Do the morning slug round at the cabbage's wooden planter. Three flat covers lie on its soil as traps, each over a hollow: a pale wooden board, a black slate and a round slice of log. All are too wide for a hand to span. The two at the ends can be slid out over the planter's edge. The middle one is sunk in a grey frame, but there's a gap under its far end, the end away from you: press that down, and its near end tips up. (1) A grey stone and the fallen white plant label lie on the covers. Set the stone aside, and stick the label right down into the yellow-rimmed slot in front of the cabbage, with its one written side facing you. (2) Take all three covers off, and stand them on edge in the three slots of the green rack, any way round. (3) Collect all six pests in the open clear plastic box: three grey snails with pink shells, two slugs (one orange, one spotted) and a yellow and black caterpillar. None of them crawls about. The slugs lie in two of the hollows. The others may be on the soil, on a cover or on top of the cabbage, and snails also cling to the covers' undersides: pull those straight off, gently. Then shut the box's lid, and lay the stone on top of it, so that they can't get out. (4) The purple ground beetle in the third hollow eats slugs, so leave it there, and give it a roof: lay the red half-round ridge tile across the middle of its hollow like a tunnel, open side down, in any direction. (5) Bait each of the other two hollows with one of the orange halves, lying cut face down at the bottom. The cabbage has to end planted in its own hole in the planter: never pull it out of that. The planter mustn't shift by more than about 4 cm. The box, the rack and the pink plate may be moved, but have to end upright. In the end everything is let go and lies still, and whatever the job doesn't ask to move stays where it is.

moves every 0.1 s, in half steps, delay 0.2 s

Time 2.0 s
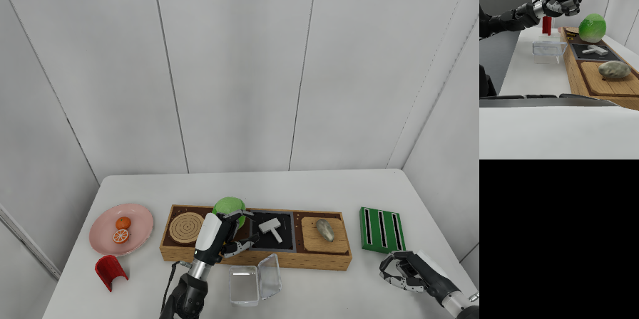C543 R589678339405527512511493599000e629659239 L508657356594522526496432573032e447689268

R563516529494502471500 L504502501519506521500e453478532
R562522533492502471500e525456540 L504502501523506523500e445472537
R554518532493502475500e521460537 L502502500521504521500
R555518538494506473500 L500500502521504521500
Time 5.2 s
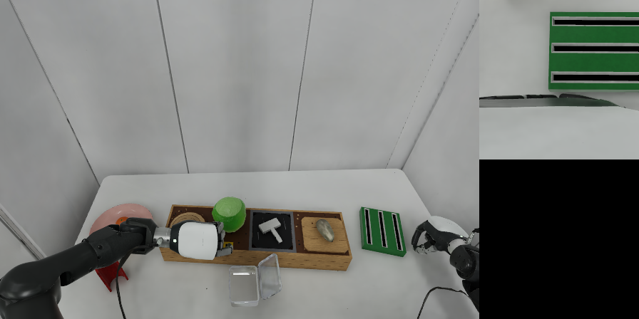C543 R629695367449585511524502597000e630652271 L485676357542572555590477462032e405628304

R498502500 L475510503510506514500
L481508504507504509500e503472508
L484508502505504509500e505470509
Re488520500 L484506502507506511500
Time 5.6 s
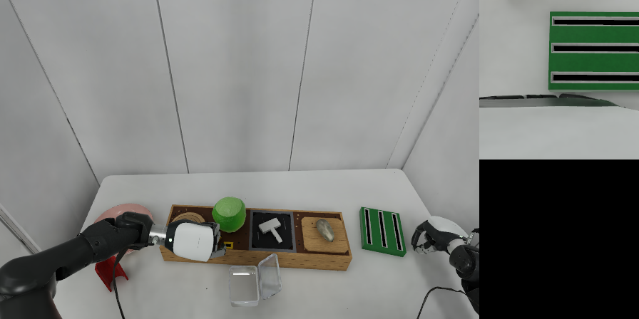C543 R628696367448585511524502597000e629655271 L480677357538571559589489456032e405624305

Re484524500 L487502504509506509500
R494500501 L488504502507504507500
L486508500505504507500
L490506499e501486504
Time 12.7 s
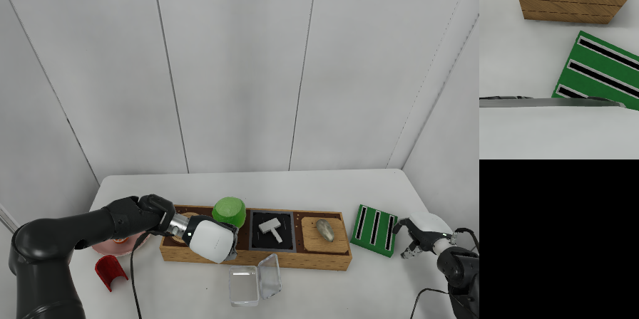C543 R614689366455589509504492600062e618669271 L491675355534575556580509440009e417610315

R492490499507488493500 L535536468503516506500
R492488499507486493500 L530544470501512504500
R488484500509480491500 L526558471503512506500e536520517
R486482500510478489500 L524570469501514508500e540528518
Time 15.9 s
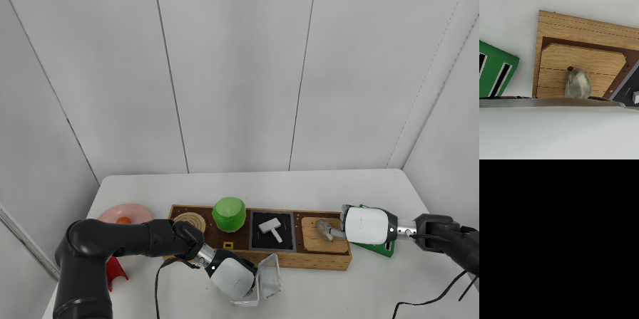C543 R569673368487590541401492486063e630625293 L501697344536577553567518428009e429619320

R489498505509484491500
R487498504507486493500e487476522
R491496505504494499500e490478517
R499496506
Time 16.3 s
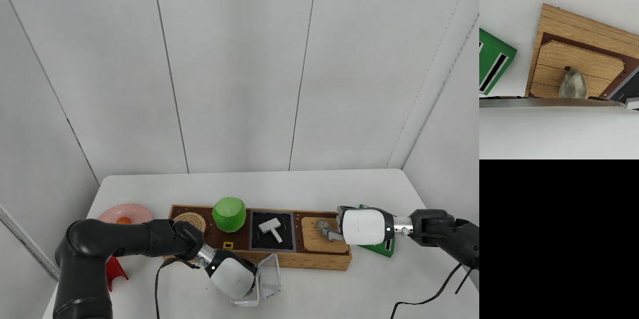C543 R567673368488589545403499476063e628622296 L501697344536577553567518428009e429619320

R501496504
R502498502
hold
hold
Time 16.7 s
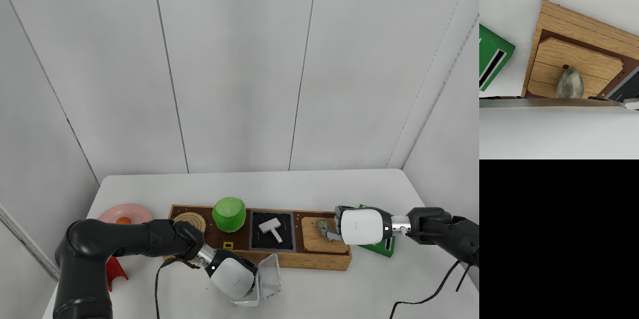C543 R566673368488588545403500474063e626620298 L501697344536577553567518428009e429619320

R492508503 L500500500500500500518
R484518502 L500500500500500500518
R477534503 L500500500500500500509
R479542503 L500500500500500500505
R487544504e483510520 L500480500
R497538508e483504518 L500462500
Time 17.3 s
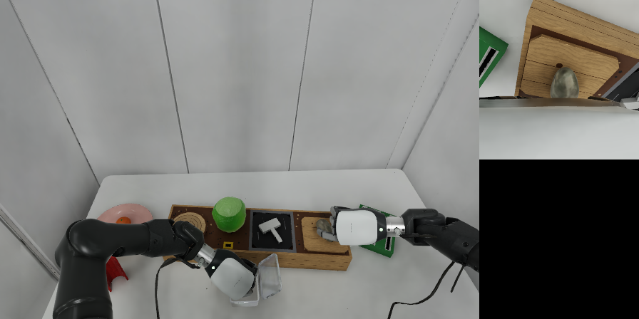C543 R563675369487587547403499474063e625622299 L501697344536577553567518428015e429618320

R503524506500500498487 L498436502
R499504506502500498487 L493420509
R497498506502500500495 L492442511
R497498506500500500487 L488452511
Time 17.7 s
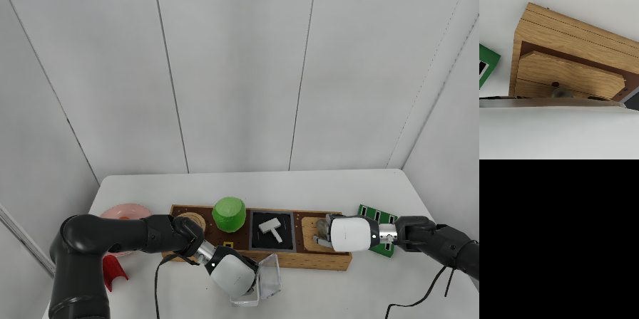C543 R562683370488588545403500474060e623624302 L502691343537577551566517427016e428614320

R497500504500500500487 L485456506e497454495
R499498504500500500460 L488470502e498464498
R500498502500500500462e497490506 L495480507
R500498502500500500471 L502490502
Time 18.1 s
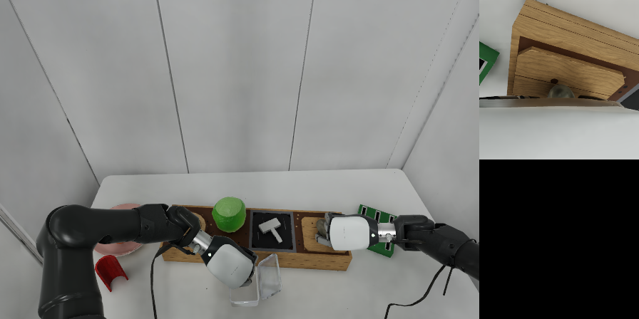C543 R562682370487588546403500474039e622624302 L500682344536577552567518428016e427607319

R502500502502500498471
R500500502502500500471
R500482502
R500464502
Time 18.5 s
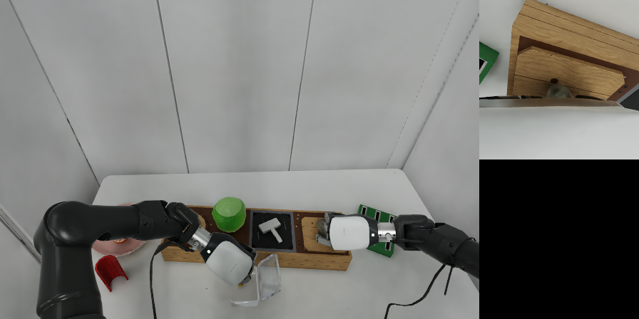C543 R562682370488588546403500474035e622623303 L500681345536577553566519428016e427605319

R500452502
R501446504
R501452504
R499460504e502466500
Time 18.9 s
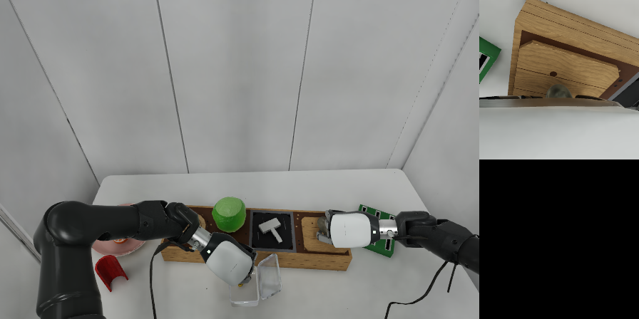C543 R562678370488589545403500474035e623620303 L500680345536577553567518428016e427604319

R499472504e497470504 Le508490501
R501478504 Le510488503
R501478504
R501476504 L504498501
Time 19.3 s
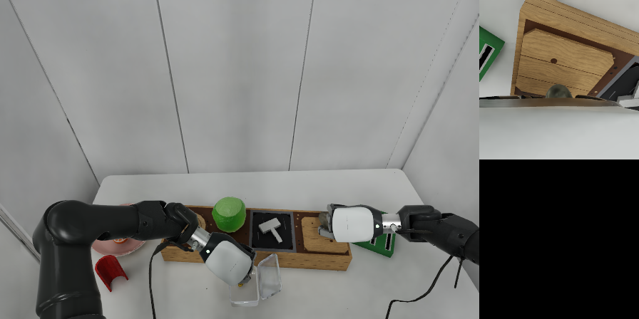C543 R561673370488588545403500474035e623615302 L499681345536577553567518428016e427604319

R502474502
R502474502
R502478502
R500484502e497480504
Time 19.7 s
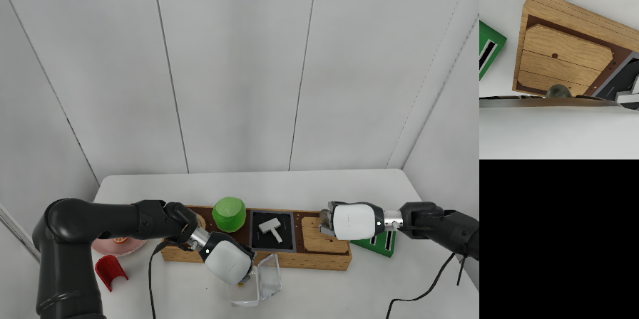C543 R562670370488588545403500474035e623613302 L499680345536577553567518428016e427603319

R499490504e495482503
R501492504
R500492502
R498490502
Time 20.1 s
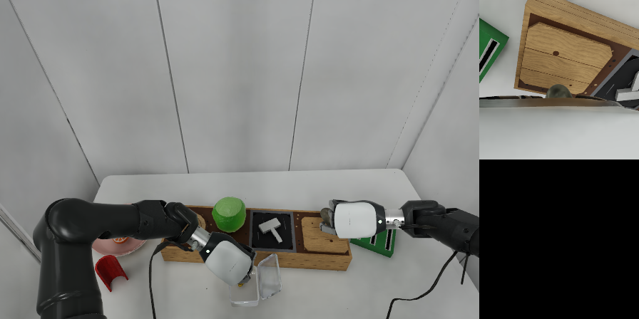C543 R562669370488588545403500474035e623611302 L499680345536577553567518428016e428603319

R497490504
R497492504
R497492504
R500492502
R500492502
R499492504
R499492504
R498492502
R488492482502492502490 L506484503498492500519
R481492465502484500490 L511468508496484499519
R471498446502476502490 L516452512494478499511
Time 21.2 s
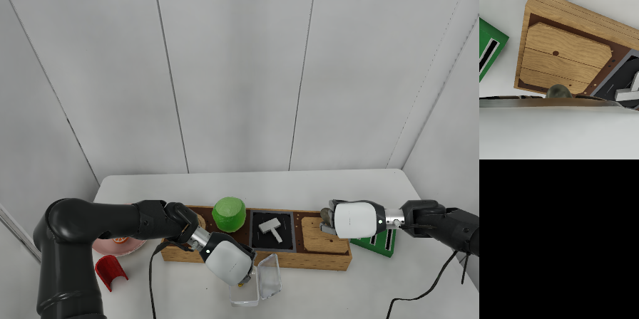C543 R562668370488588545404500474035e623610302 L500680345536577553567517428020e428602319

R468504439502476502490 L516444516494474497500
R470506441500478502490 L512448516496476499500
R472516442500480502490 L510452514494478499500e507454493
R472526440502482502490 L512454514494478499500e513452494
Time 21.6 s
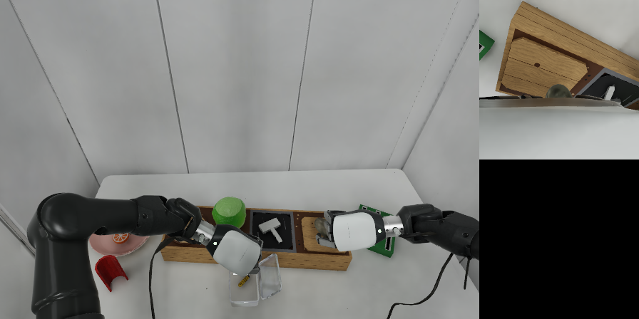C543 R556669360481588543408500460035e624610302 L504672347529579553578512439031e427598319

R470532435500482502490 L516452516496478499500
R482522457498488500490 L511468510500486500500
R483526463500488500490 L511480510498486502500
R477532459502486502490 L514482512494480499500e516476498
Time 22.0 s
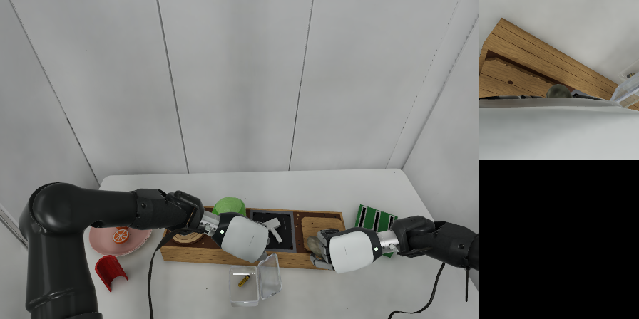C543 R551674349476588540414500449035e624612301 L506664349523581553587508451031e429591318

R469542445500482502490 L518482515494476499500e520476501
R477530461498488502490 L515486508498488502500
R481534465500488502490 L517500506496488501500
R479542465502486502490 L520510513494480499500
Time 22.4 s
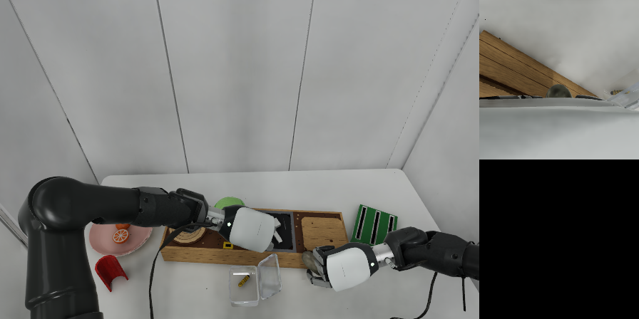C543 R547680341472588538419500441035e624615302 L509660352516583553593505463031e431588317

R472554454500482502490 L524516515494476499500
R480538467498488502490 L518512504494486499500
R487542476498490502490 L521526507492484499500
R489554478500490502490 L528536516490474499500
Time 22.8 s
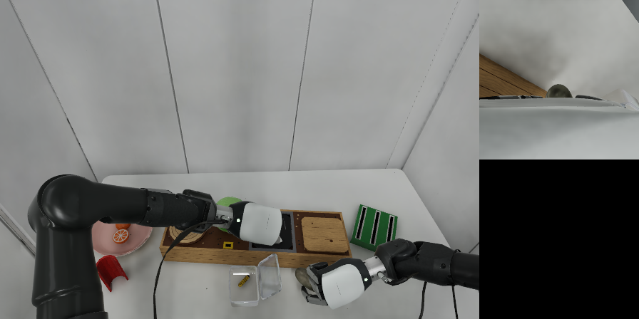C543 R543689334469588536425500434035e622620303 L512661355510585552597504475031e434588319

R488548484500492500490 L526534514492478499500
R492546487 L531538510490478499500
R499544496 L534540517488468498500
R498528502e497534495 L538540519488464498500
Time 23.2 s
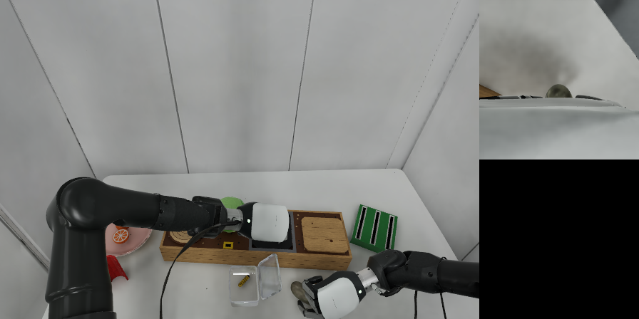C543 R542698330467588533429500430035e619627305 L517666358504587548599501490031e438592321

R498512502e501522492 L541536514486466496500
L528524504490480499500
L524520505492480499500
L523516509490474499500e517538506
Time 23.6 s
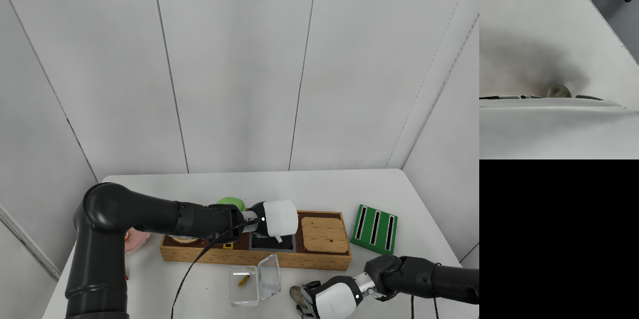C543 R542702330467588533429500430035e619631304 L523671362495591542599499513031e444598324

L519512509492478497500e511536506
L518514502492482497500
L512516504492482499500
L513512506492482499500
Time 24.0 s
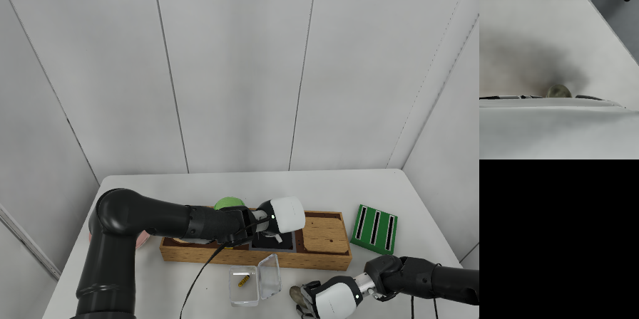C543 R541702330467588533429499430035e619632304 L526673364491593536596498528031e448603325

L516508504494484499500e514530504
L516508504494484499500e512532504
L514512502492484497500
L512514502492486499500
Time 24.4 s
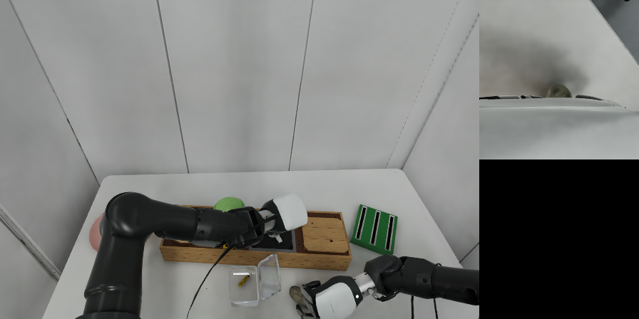C543 R541702330466588533429499430035e619632304 L528674366488594531592499539031e451606325

L506510501496492499500
L504504499
hold
hold
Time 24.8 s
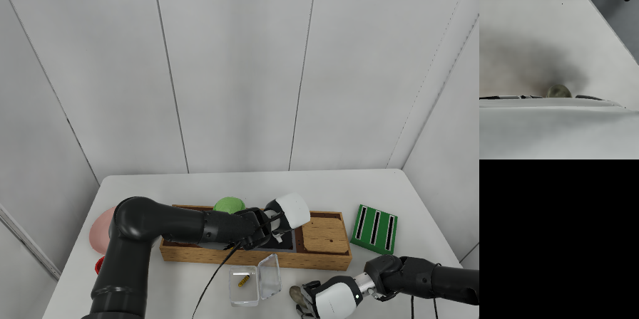C543 R541702330466588533429499430035e619632304 L530675367487595528589499546031e453609326

hold
R502500500500500500530 L483510508
R500500500500500500530 L467518518
R500500500500500500523 L463530521
R502502498500500500506 L462538525
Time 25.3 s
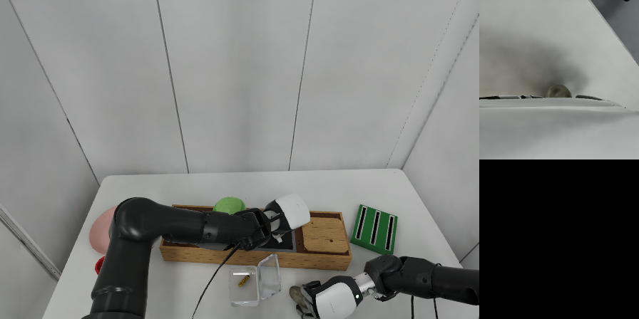C543 R541702330466588533429499430042e619632304 L530676367487595527589499546031e453610326

L476536515e480544497
L487532506e486544496
L494526499
L494522499
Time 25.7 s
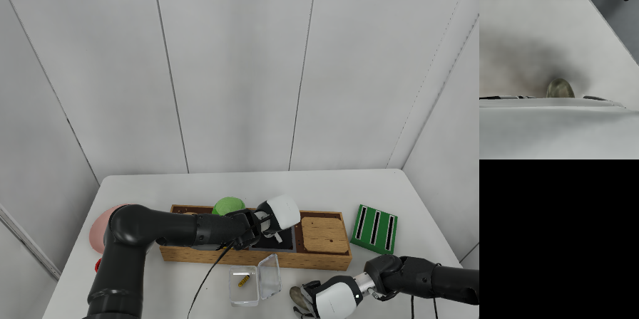C543 R541702330466588533429499429052e619632304 L525681371487595529589499546031e449615325

R502478502 L496514499498500502490
R502454500 L498510502500500502490
R502430500 L500510502500500502483e494528497
R499420504 L500512502500500500487e493536495
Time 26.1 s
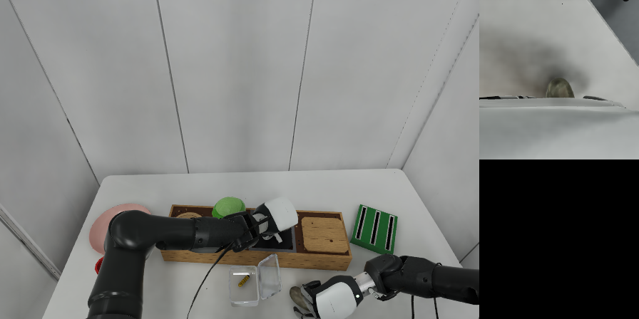C543 R541700329466588533430499429052e619630304 L524684371487595527588499547030e448619325

R499444504 L498516498
R498452502 L496514497
R498448498 L496508497
R501464496 L496508497498502502488
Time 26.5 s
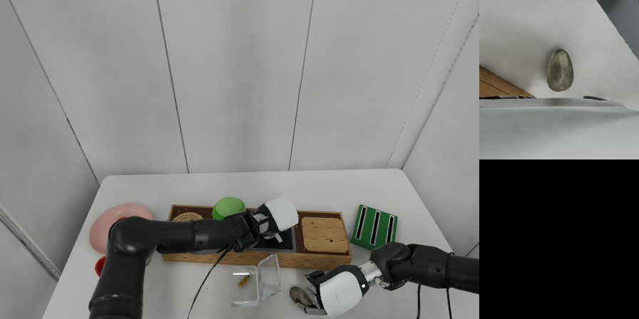C543 R541688330465588534430500429052e622622303 L525685372487595528588498547014e448622324

R500482500 L496508497498502502488e496514497
L496508497500500502494e496514497
L494510497498498502494
L494508497498500502494
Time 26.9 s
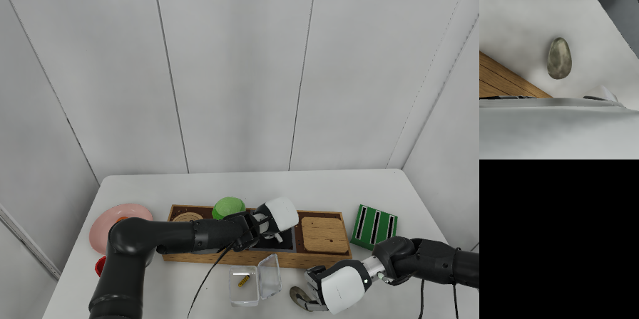C543 R541682330465587534430500429052e623618302 L525685372487595528589498546011e447623324

L494490497
L496474497
L496460497
L497454504e488488500
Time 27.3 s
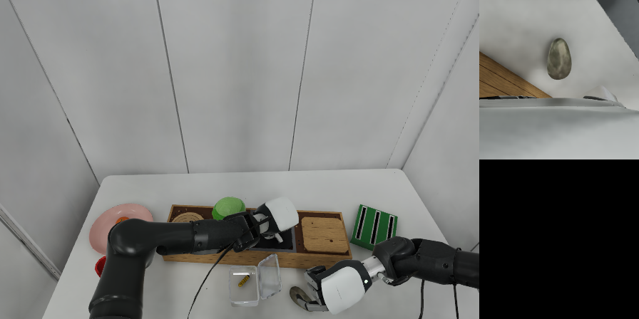C543 R541682330466588534430500429052e623618302 L525685371487595527589499547011e447623324

L497454506e486496498
L497466504
L494484499
L494488499
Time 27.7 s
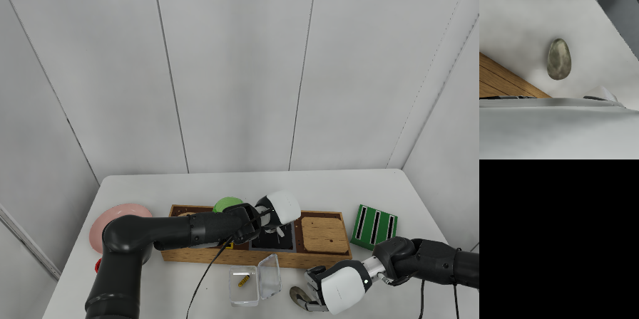C543 R541682330466588534430500429052e623618302 L525677371487595527589499546011e446621324

L496486499
L498482502e494506499
L498480502e494510497
L500482502
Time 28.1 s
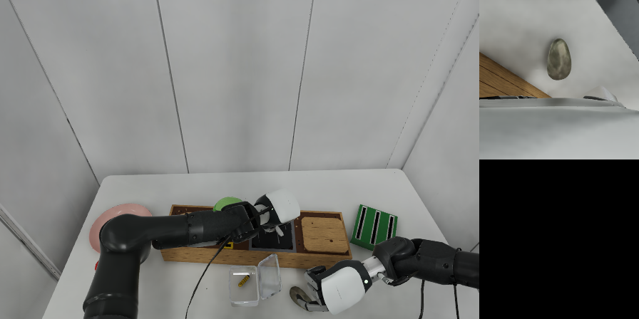C543 R541682330466588534430500429052e623618302 L524675371486595526589500546011e445620324

L496490499
L496496499
L496498499
hold
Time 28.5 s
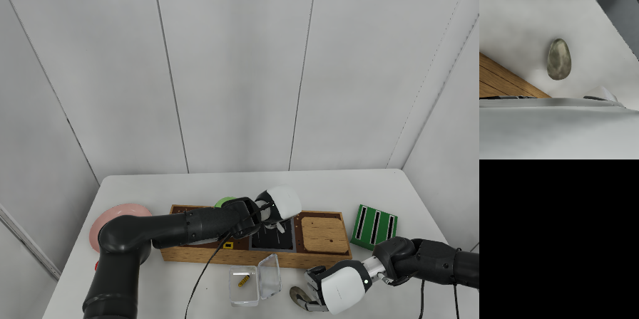C543 R541682330466588534430500429052e623618302 L525672371487595527589499546011e444621324

hold
L496498501
L496498501
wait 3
R499476504493506507530 L497490494492500487494
R497452506484510512530 L496480485481498473494
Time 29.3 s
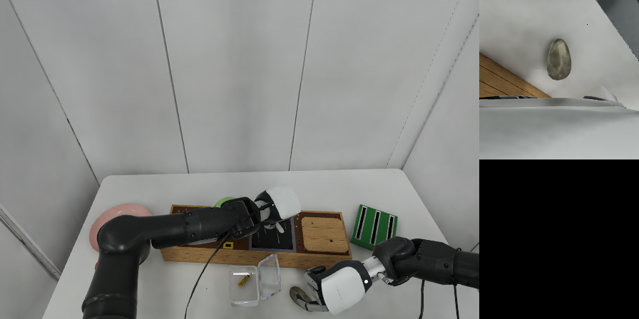C543 R541682330466588534430500429052e623618302 L524672371486595527589500546011e443621324

R499434508479512517517 L492474487478498467494
R497424510477512519505 L485480490478496469494
R499444508486510514500 L487490494485496480494
R501444508486510514500 L489490494487498480494
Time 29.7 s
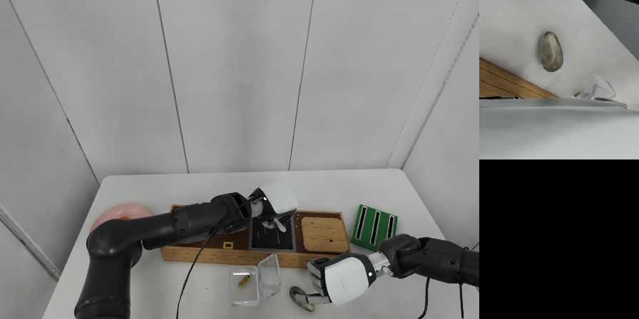C543 R540674330460588525425484436078e625616301 L525667368502599515588491547011e439623323

R499434506479512517500 L494486487481500473494e470536484
R499448504484508514500 L493488493485498478494e478532487
R497444506486508514500 L489494494483496477494
R495434505479512517500 L491492489479496473494
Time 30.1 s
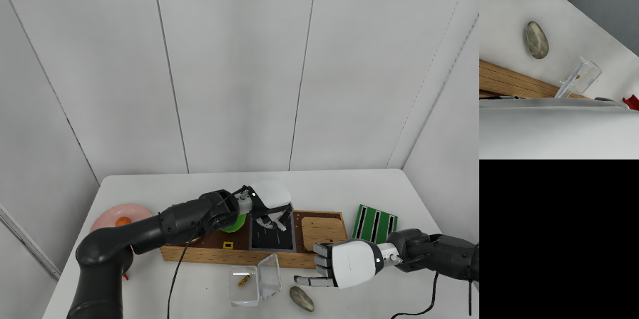C543 R540663332453587517422468446078e627613298 L524663366518598505586482548011e433627321

R499448506486510512500 L493492493487498480494
R499446506486510512500 L490492497487496480494
R497436506477512517500 L493488491481498473494
R499448504484508512500 L493490493485498478494
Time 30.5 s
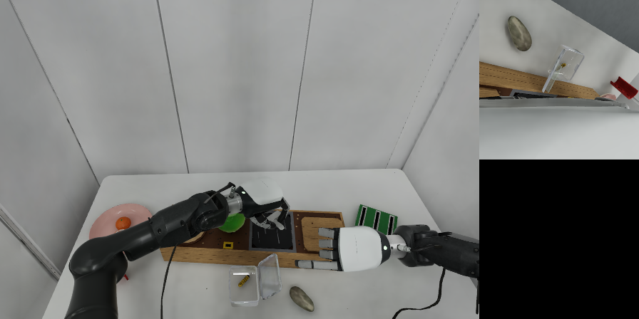C543 R539652333445583510423454456078e628610296 L523661364532595495582475551011e430632318

R499448506486508512500 L491494495483496477494
R497436508477512519500 L493488491480498471494
R497434510473514523500 L493484489476498466494
R495444509473512521500 L489488488474496466494
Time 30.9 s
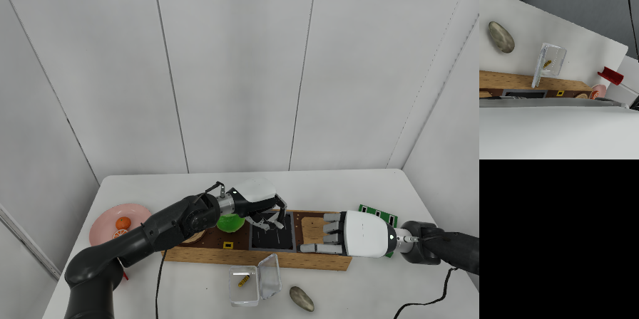C543 R539641334437577502426440470078e630608294 L522658361547587484577468555011e427636316

R495462509473508521500 L491490489474496466494
R495472509471506522500 L492488487476496466494
R495480509471506522500 L492488487476496466494
R493486509469506522500 L494488487474498466494
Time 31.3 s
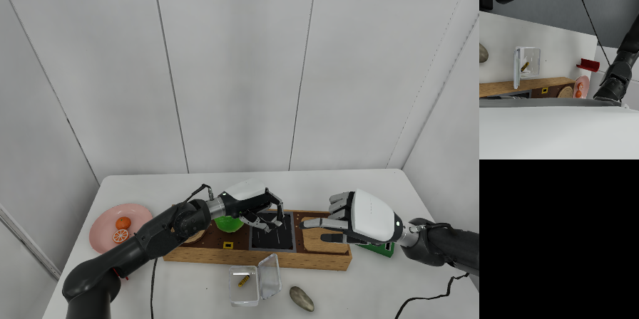C543 R538630336425566494435425490078e630607292 L522654359565570472569461561011e425643312

R491488507468506524500 L496488485475498464494e508558471
R491488507468506524500 L496488485474498466494e513562467
R491488509469504522500 L499488480473498464494
R491488509469504522500 L501490478473500464494
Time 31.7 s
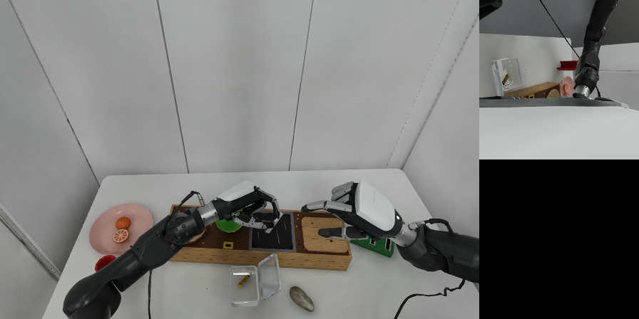C543 R537625339415551486448415511078e630609293 L520649357580549464558456569011e424651307

R489488507468506524500e500530500 L501488478475500464494
R489488507468506524500e503534496 L498484482475498464494
R491494507470504524500 L499482480475498464494e526560459
R493498509470504524500 L499482478474498466494e533564454
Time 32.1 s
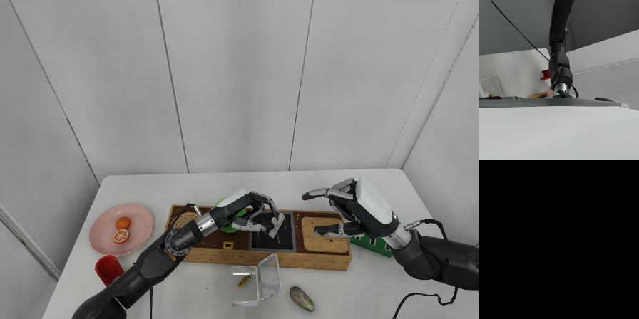C543 R536622341407532480463413533078e630612294 L519646353588522458547456576011e426660302

R491514509470506526500 L501482476473500464494
R491524507472506528500e492572501 L502484474473502464494
R491542507474504531500e488598496 L502492484483500477494
R495554507473504533500 L503500494493498491494e523526479
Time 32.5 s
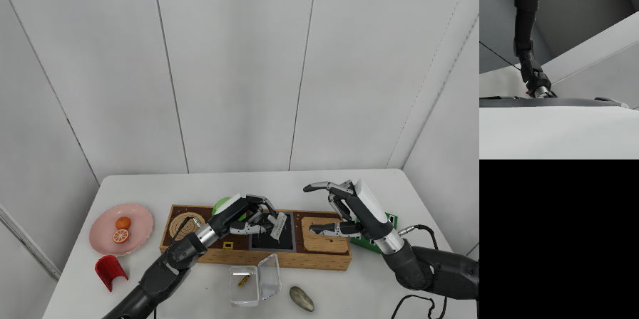C543 R535622344403511480480416551078e629618295 L518641350590495458537459583011e430670295

R497562510473504535500 Le520518487
R497564510473506533500
R495562509473506533500e471610476 L506502497
R495560509473504533500e466634451 L504504499
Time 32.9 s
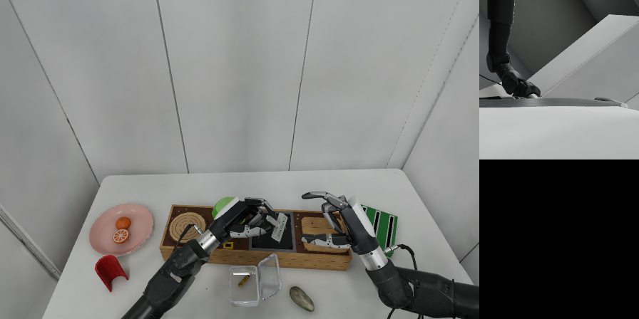C543 R534630345403487482498424565078e625636294 L518640349590487459533461586011e433674291

R499562510471506534500 L502502498
R502562512471508534500 Le517512492
R503542506483506522500e456600435 Le519512491
R505536507485506520500
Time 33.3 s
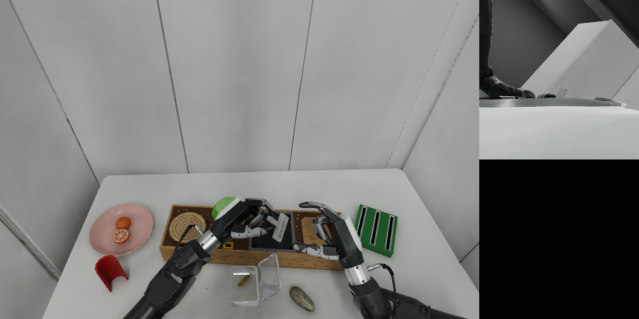C543 R533640346407464488514438577078e619657287 L518640349590487459534461586011e434675291

R507534509485508518500 L506504497
R503532508485506520500 L504502499
R501528506488504514500e456554456
R503524506490504513500
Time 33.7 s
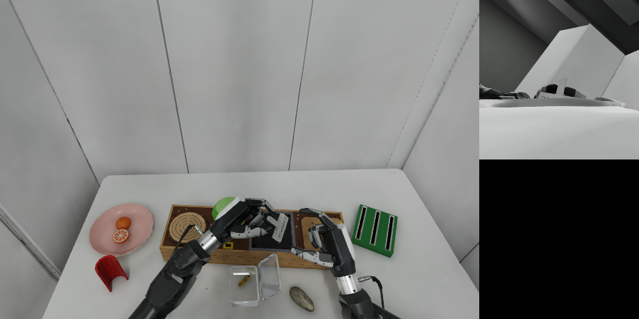C543 R533646347413452494523448582078e611672277 L518640349590486459533461586011e436676290

R505520507490504511500 Le515508494
R503522506491504509500 Le517510494
R501518506493504509500e467528473
R499518506493504509500e462530471 L504502499
